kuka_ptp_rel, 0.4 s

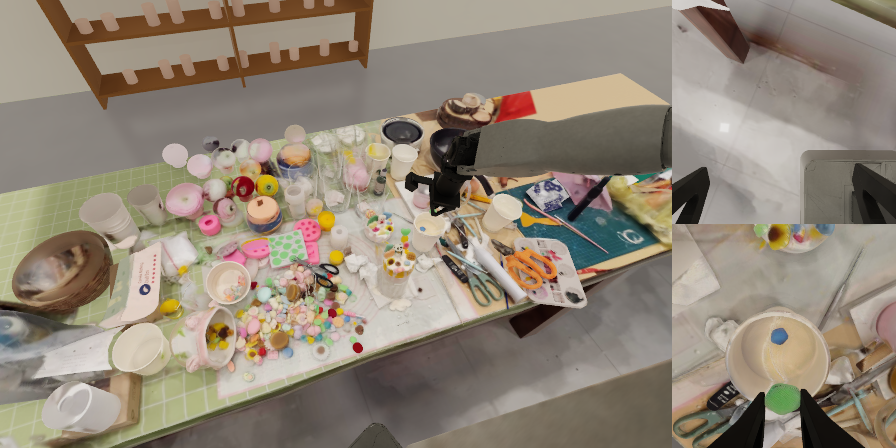R joints -47 -85 82 91 -42 -40 32, 430 -583 167, 8 3 -100, 62 -78 3, 22. L joints -27 50 -21 -108 65 30 -32, 327 330 21, 43 0 -90, 0 -100 0, 89. Torso joints -66. Base. Head -40 54. Camera 182 5 861, 44 -40 -80, -65 -76 2

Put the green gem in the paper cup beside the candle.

R: PTP_REL {A1 0.95, A2 3.18, A3 1.25, A4 -4.78, A5 2.37, A6 2.26, A7 1.03}
R: GRIP(11.5)
L: GRIP(88.9)
